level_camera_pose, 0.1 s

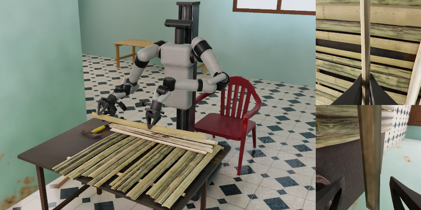R -304 689 1705, -40 57 -72, -27 -82 -50, 60. L -39 688 1564, -28 93 -24, 43 35 83, 8. Camera 831, 0 34 94, 100 0 0
R424672676460557428473418450060 L490672641472593476543535583008

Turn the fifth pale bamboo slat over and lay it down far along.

R425673676467571438466430437060 L490672641472593475544535583000
